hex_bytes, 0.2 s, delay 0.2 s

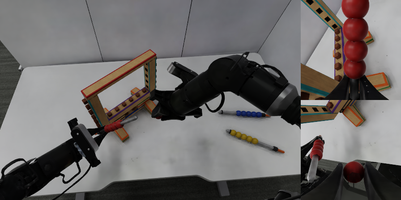R 19 445 243, -55 83 8, 83 55 -5, 23. L -152 538 236, 53 48 70, 45 54 -71, 10. Camera 704, -1 84 54, 100 1 0

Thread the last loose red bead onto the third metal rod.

7CC7B38808317F887EFFF800800800800800800FFF
